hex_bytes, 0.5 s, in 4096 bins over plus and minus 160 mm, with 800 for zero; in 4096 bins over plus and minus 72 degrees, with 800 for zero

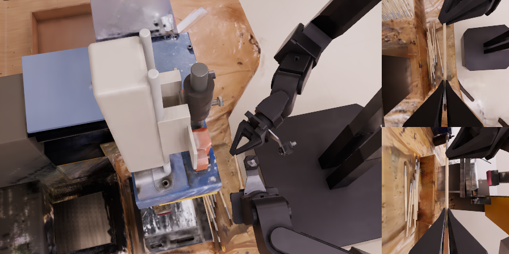R 110 863 351, -70 23 -67, -25 -96 -7, 4. L 127 855 225, -12 91 39, 99 6 14, 4. Camera 1019, 0 90 44, 100 0 0

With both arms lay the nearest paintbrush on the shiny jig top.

86CD0CA3E7E48667A3FFF83053A3698748177B8FFF
